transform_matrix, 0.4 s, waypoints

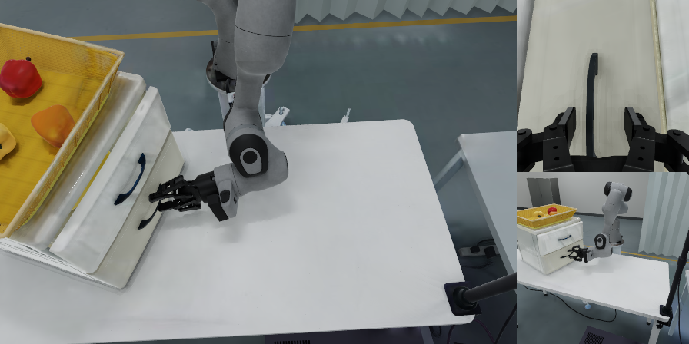R 543 -266 102, 7 -99 -14, -8 -15 99, 44. Camera 939 -54 862, -50 5 -87, 16 99 -3
matrix: 0.995 -0.076 0.071 0.543 0.059 -0.145 -0.988 -0.266 0.085 0.986 -0.140 0.102; gripper: 0.044

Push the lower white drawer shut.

matrix: 0.992 -0.130 -0.005 0.551 -0.052 -0.357 -0.933 -0.190 0.119 0.925 -0.361 0.158; gripper: 0.085
